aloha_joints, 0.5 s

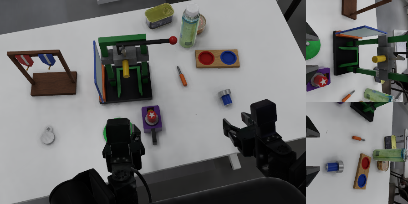R joints 24 -41 11 -125 -45 33 -25, 375 -237 116, 75 13 -64, 17 -98 0, 49. L joints -1 31 -46 -125 51 31 60, 381 69 155, 80 -5 -60, -7 -100 -1, 42. Camera 136 32 900, 39 -6 -92, -16 -99 0
[-0.023, 0.543, -0.800, -2.173, 0.895, 0.542, 1.054, 0.39, 0.420, -0.720, 0.192, -2.185, -0.786, 0.570, -0.428, 0.46]

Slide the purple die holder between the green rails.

[-0.036, 0.354, -0.899, -1.942, 0.721, 0.443, 1.023, 0.38, 0.421, -0.720, 0.192, -2.185, -0.786, 0.570, -0.428, 0.47]
